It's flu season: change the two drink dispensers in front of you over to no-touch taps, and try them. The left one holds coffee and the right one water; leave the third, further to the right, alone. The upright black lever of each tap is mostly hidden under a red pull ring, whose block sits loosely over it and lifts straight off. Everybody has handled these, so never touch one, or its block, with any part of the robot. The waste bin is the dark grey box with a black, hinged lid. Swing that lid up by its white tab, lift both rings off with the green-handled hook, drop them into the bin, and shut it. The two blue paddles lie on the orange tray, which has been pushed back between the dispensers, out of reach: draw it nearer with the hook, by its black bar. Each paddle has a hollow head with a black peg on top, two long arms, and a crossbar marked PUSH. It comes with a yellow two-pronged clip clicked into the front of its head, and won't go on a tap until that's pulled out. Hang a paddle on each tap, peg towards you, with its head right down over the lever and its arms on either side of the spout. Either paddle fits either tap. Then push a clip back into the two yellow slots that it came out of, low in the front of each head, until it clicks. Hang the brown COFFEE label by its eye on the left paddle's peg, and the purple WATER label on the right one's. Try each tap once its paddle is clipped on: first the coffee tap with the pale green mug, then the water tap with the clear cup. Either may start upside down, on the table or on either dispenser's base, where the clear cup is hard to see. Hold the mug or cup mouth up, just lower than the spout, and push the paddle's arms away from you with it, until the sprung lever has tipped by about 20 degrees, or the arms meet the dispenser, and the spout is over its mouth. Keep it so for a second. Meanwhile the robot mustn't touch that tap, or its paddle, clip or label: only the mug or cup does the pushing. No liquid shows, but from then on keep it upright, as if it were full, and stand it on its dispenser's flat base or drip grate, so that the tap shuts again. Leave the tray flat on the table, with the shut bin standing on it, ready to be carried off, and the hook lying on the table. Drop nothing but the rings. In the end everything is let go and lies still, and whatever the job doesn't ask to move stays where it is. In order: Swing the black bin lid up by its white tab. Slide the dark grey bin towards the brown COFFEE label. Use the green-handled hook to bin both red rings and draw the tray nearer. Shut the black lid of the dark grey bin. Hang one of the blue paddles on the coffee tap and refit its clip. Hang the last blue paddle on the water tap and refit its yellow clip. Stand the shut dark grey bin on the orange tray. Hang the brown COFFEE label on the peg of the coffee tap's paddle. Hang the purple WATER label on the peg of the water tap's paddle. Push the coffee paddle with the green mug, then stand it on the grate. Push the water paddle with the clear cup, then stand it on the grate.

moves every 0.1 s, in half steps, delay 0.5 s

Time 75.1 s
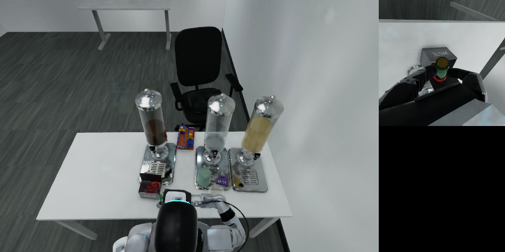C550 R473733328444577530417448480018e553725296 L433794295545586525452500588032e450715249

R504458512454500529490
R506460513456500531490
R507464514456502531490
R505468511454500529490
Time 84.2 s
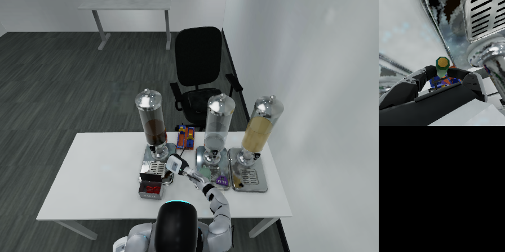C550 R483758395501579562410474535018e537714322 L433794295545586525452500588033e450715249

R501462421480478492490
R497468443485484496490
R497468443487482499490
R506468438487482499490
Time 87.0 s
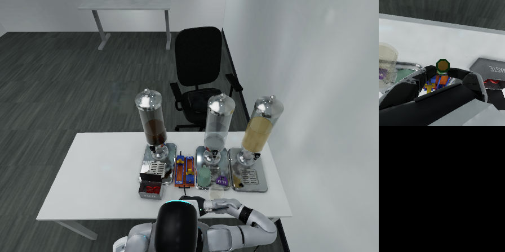C550 R502749330486588546402494481018e574697293 L433794295545586525452500588033e450715249

R497522499488500501490
R501532494484502499490
R500522483482504498490
R502512472481504496490
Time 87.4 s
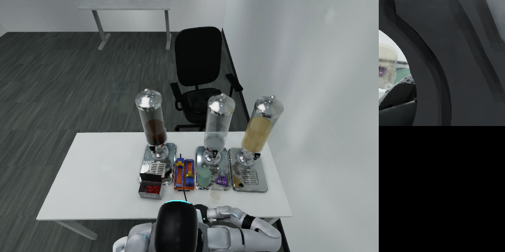C550 R504751324481582554404495473018e575694287 L433794295545586525452500588033e450715249

R505508465479504495490
R502504464482502498490
R502502467482502498490
R502502472484502499490
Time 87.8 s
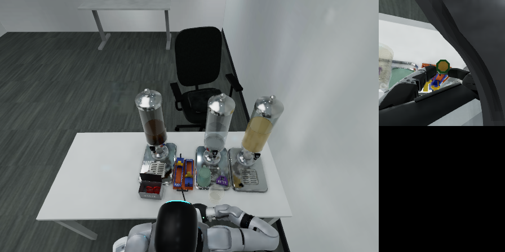C550 R502753325479582553404494471018e575697288 L433794295545586525452500588033e450715249

R501502473484502499490
R502504474486504497490
R504506478486504497490
R505506482489502498490
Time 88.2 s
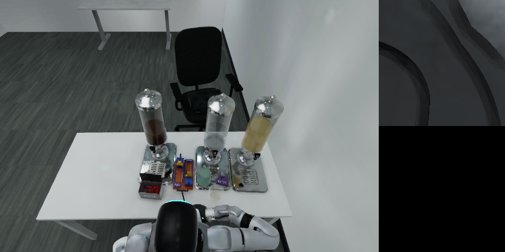C550 R502752322481585549404494472018e575696288 L433794295545586525452500588033e450715249

R504508485490502500490
R504508488492502498490
R504508488492502498490
R504510485492502498490
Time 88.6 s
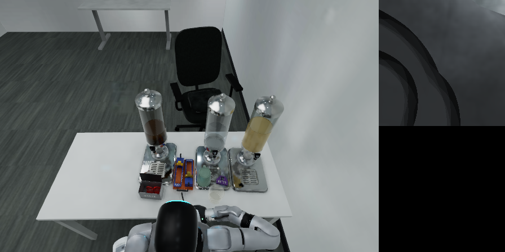C550 R502751320481587546404494473018e575695288 L433794295545586525452500588033e450715249

R504508488493502500490
R503506491
R502504496
R501502497
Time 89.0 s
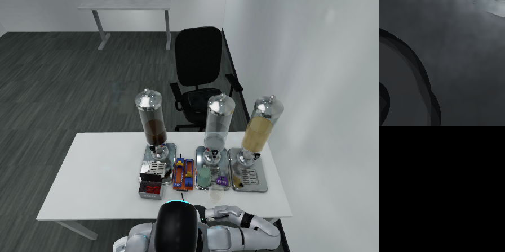C550 R502751320482588545404494473018e575694288 L433794295545586525452500588033e450715249

hold
hold
hold
hold
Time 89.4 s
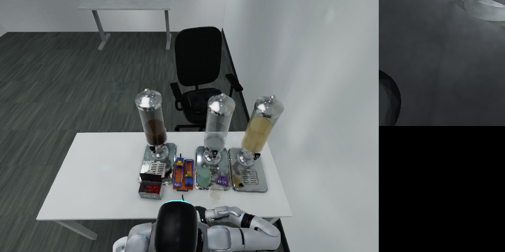C550 R502752318482589543404493473018e575694288 L433794295545586525452500588033e450715249

R500496500 L502486503503502501535
R502492499 L507472507504504502535
R505482497 L513444518511508505520
R504474495 L513424530515512507506
R476476507499482506490 L510404549518520512500
R446482518497464509490 L507396563519524514500
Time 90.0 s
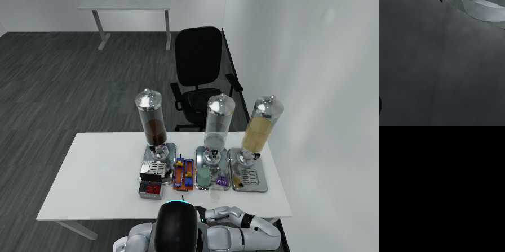C550 R502752318482589542404493474018e575694288 L433794295545586525452500588040e450714248

R453496530508456512490 L504396580521530512500
R485516527515458507490 L497402587519532514500
R506538540524466503490 L493410595517534515500
R502548549529468500490 L489414597517530515500
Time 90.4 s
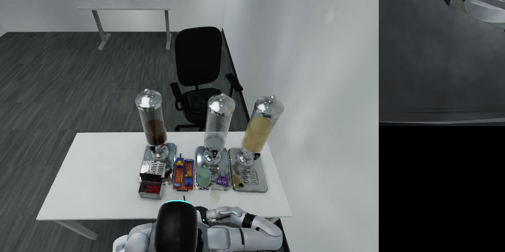C550 R503750317483589541404494473018e575692289 L435785296544586526457495590063e452709245

R507550546526478499490 L486418600516526516500
R509546538524484500490 L486420602516522516500
R511548534522488504490 L487418604515518519500
R511552534525486507490 L488418603514516520500
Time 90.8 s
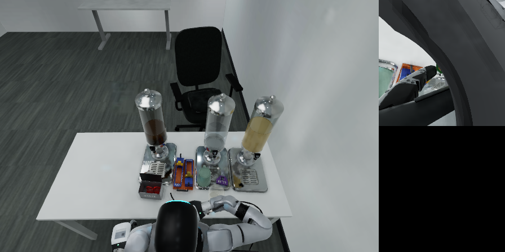C550 R495748322464584540414487450018e572700298 L436769308542587526475484595063e450703242

R512558528522488507490 L494416601512512521500
R511558524518492505490 L499416600512508521500
R510550518511496502490 L505414599511506524500
R507542517510498500490 L509416598510504525500
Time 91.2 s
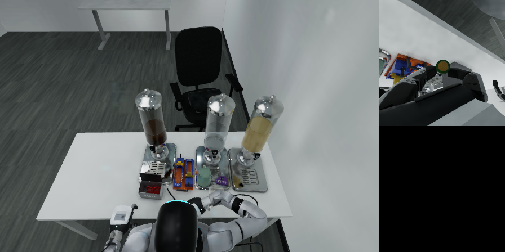C550 R495755330457578546422495437018e569700305 L435756324539589526493475597063e441703245

R505536514507500500490 L519422598507504527500
R502536511 L528432600502502528500
R507536510e479514515 L531460583495504528500
R510536508501500494490e478508518 L529484567492504523500
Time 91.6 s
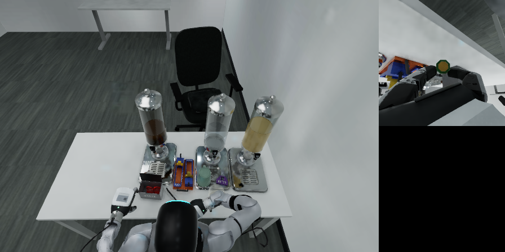C550 R496764333451571550427498432018e565699313 L435746339531591527504471596063e434706251

R512528506500500493490 L520504542491504516500
R510522508501502494490 L510510532494502512500
R511514509501502494490 L498504518497500509500
R508510509 L493492515503500508500
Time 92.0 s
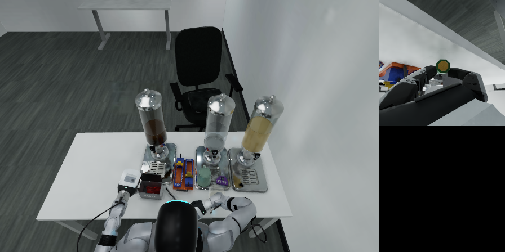C550 R495770334449568553427498432018e561704314 L439733357520594528513469594063e426711266

R508506509 L491484511506498505500
R507506507 L492478513508498504500
R507506507 L493478515508498504500
R507506507 L493476515509498503500
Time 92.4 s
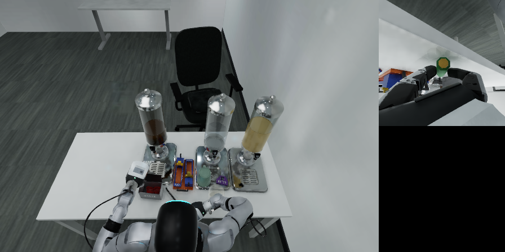C550 R495774334448568552428498431018e558706316 L445734365512597521520477595063e422713280

R506504505 L494480512508498504500
R505504507 L495486506507500503500
R502502503 L498490504
R502502503 L499494503
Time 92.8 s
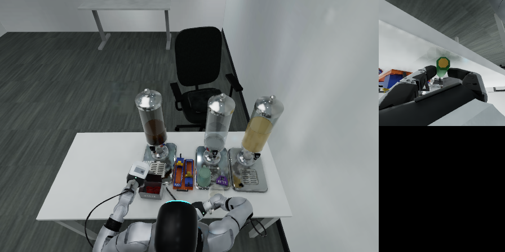C550 R496774334449568552427498431018e558706316 L445736365511598519520479596063e422713281

hold
hold
hold
hold
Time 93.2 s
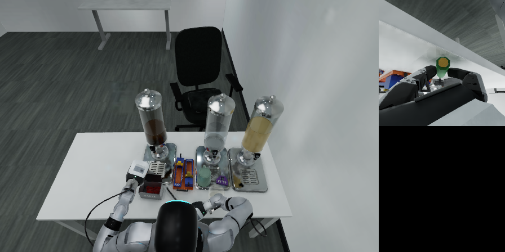C550 R496775334450569553427499432018e558706316 L444734367509597522520477595063e422713282

R501500502502500499527 L502514499
R501500502502500499527 L502526499
R500500500500500500516 L499538498
R493492497501496504505 L498544497
R492478496e494478519 L498538489
R492466498e498464521 L499532484
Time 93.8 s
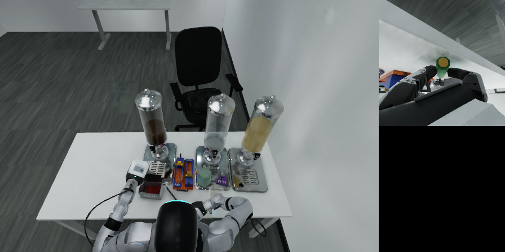C550 R496775335450569553427500431018e558706316 L444733367509597523520476595063e422713282

R497446485 L500518471502500499500
R503434473493502505500 L498508462506500498500
R502444474493500505500 L501496470506500498500
R507448464485506510500 L501490473512500499500
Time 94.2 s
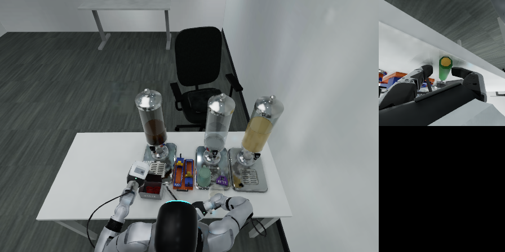C550 R497776335452570553427502432032e559705316 L444738367509597523520475595063e423714280

R517444461478516518500 L502494467513502498500
R527446479473526524500e532476468 L499504457515500497500
R519454496472528529500e520492476 L502504460515502497500
R520464515474528530500 L502508464515502497500
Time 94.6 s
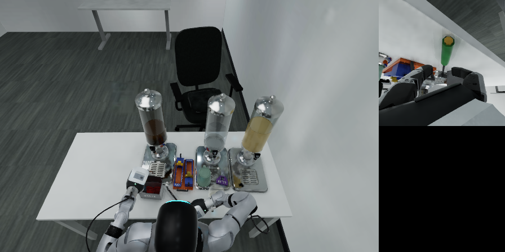C550 R498767336451568555426502432032e560697318 L443742362509597523520476595063e424714274

R530468533476532529500 L503512466513502498500
R531468542478532532500 L503520466512502496500
R531464549479532534500 L501530466509500496500
R534460557483530536500 L505536465509502496500
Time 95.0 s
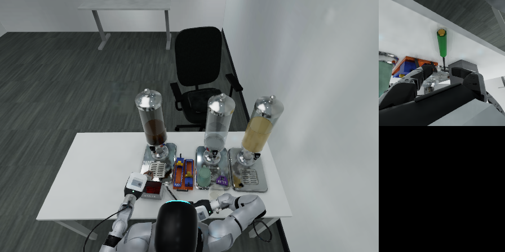C550 R502758331450570551421486441032e566691313 L442742355511595530519468593064e428712264

R538456562485528537500 L506538467508502494500
R534454559488522535500 L507538471507502495500
R529454553490518531500 L509538474504500495500
R522458543495514525500 L508536477504500495500
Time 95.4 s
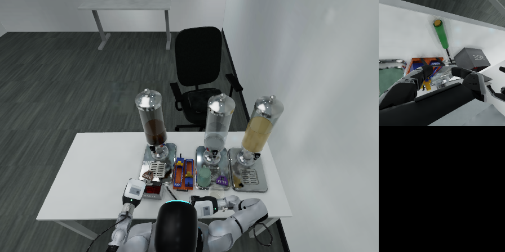C550 R506753335446568549416464459032e568693310 L442743350511591539518460590064e432710256

R519460538499510520500 L508536477504500495500
R515454536504504517500 L505536479504500495500
R516452537506504515500 L506538481503500493500
R510438529503512508500 L509532484
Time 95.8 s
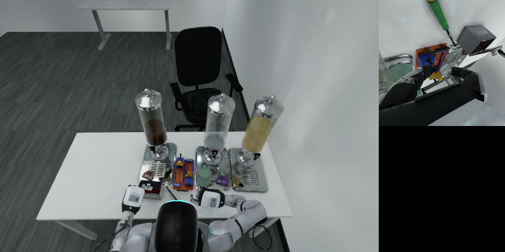C550 R512746343441562551421444476032e568697308 L441748346512588545519453586064e436710253

R509428520500520500500 L509528484499500496500
R493450493494522485500 L510508486
R471476476491522480500 L509496489
R472490480494514485500 L510492490498500494500
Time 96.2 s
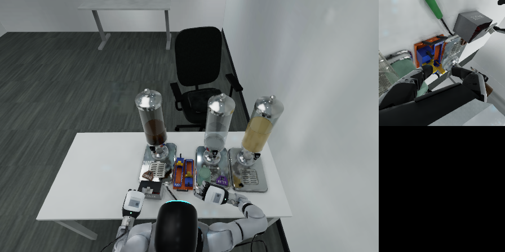C550 R514742348437557552427434483032e570702302 L441752343513586549518449584064e439712252

R478490489498510489500 L509482492498498494500
R487496495498508494500 L508476490498498494500
R492500491497508492500 L509472492498498494500
R490500492498506494500 L507474493498500494500
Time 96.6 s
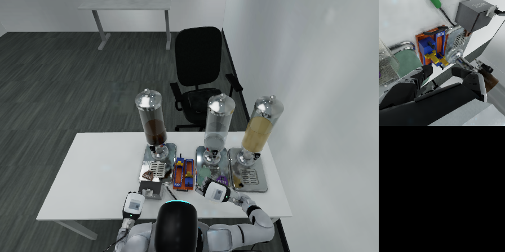C550 R517736349444561556423437492032e573698295 L441755342513585550519448583064e439713253

R493500493498504494500 L509482492497500495500
R494502492498504494500 L509484492497500495500
R494502492498504494500 L509486492497498495500
R495502489498504494500 L507486493498498494500
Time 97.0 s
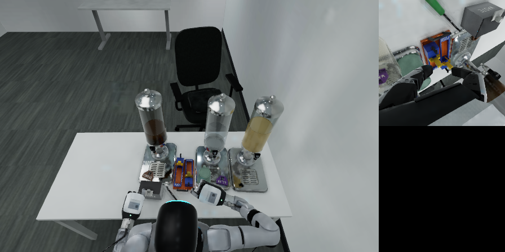C550 R513737345456570557416446501033e575692291 L441751342513585551519448583064e439711251

R493502490 L507488493498498494500
R495502493 L507494493497498495500
R497500495 L507500493497500495500
R497498495 L507504493497500495500
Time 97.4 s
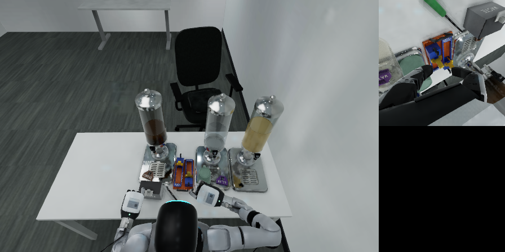C550 R512737345460572557414449504033e575691290 L441747341513585551519448583064e438709250

R498498497 L504506492495498493500
R498498497 L506506491495498493500
R498498497 L506506491497498495500
L505504494
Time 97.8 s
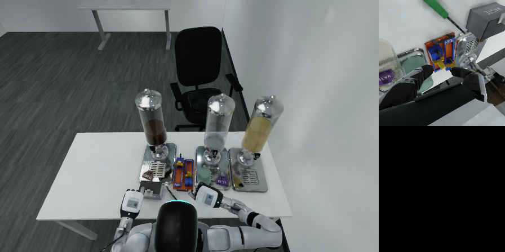C550 R512738344463573557413452506033e575690289 L441744341513585551519447583064e438707249

L505504497
hold
hold
hold
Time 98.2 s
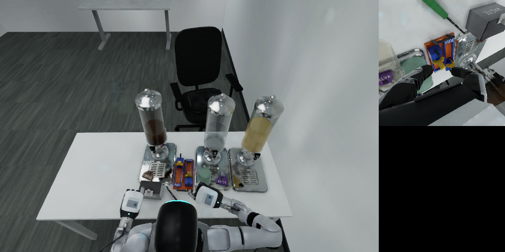C550 R512738343463573557413451506033e575690289 L441744341513585550519448583064e438707249

hold
hold
R490498514498500497500 L516496506496502498467
R479494526499498496500 L531494513492506496467
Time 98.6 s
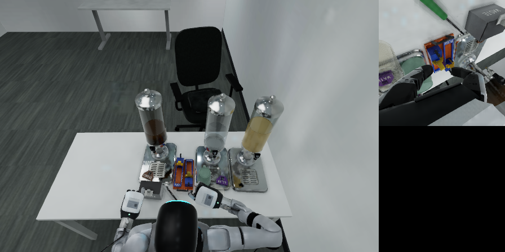C550 R511738343463573557413451506033e575690289 L442745340514585550518448584064e439707249

R460488552497494492500 L559492532485508489485
R450482571496494491500 L578494550479510483500
R460472593495498482500 L595498571471508476500
R474462603493504476500 L596506579463504475500
R497440604490514468500 L597516584456500472500
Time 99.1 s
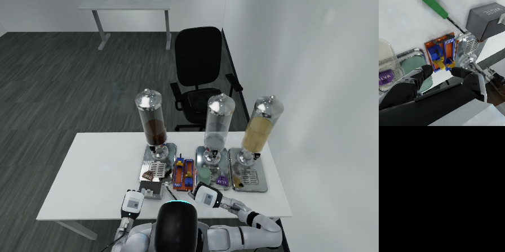C550 R511738344464574557412452506033e575690290 L443745341515586549518449584044e438708249

R509422598487522467500 L597526581451498471500
R505410591486526466500 L598536578445498473500
R488406588486526466500e434448587 L597544574440500476500
R465412583488526465500e408444592 L603544568436502478500
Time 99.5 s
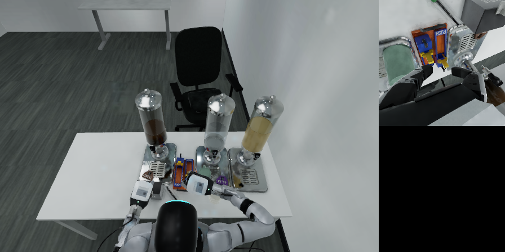C550 R503733358468576556408460502033e572693300 L456743352526589538517457589034e436716260

R451416577489526464500 L605544564435502479500
R445428557496522469500 L592540548443502484500
R450450540497520475500 L577536534451502485500
R462470522499514484500 L554526521467502491500
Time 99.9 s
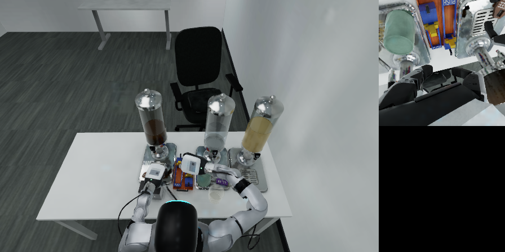C550 R503722373489582556403479511033e567687312 L471743367540589519510474596034e440728284

R467476513500510490500 L539512517478502493500
R486480507502508496500 L521500512491502497500
R493482505 L511492512
R496480505 L508486512
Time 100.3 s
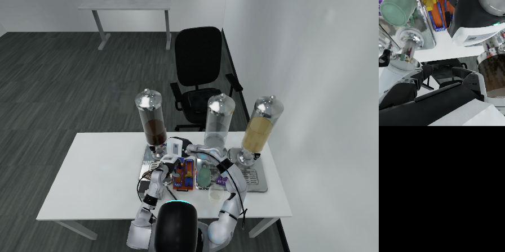C550 R493707386515583554403503522033e549676327 L489748380554583489510507599034e452726311

R495480503 L508480512506504501500
R495480503 L508480512507504503500
R494480502 L508480512507504503500
R494486502 L506486508
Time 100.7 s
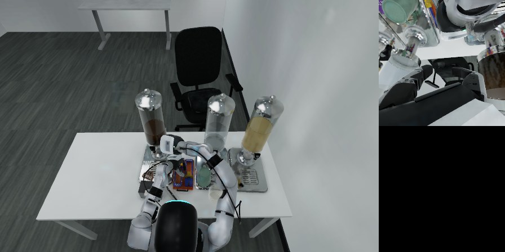C550 R488706389526582551405512529033e539672330 L496754382559577474510525596034e457722318

R496492501 L505494504
R498494501 L503498501
hold
hold
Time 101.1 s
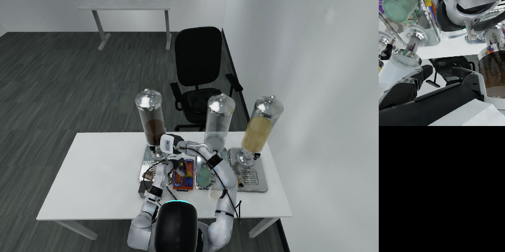C550 R488705389526581552405512530033e539671330 L496753383559577474511524596034e458721318

hold
hold
L509510496
L515520494
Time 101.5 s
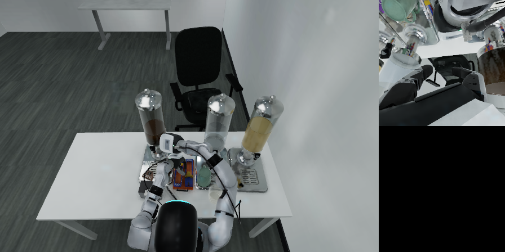C550 R487703389526581552405511530033e538671330 L497752383558577474512523597034e458721319

L515524494
L513524494
L510524493
L505522494
L505522494
L508520494
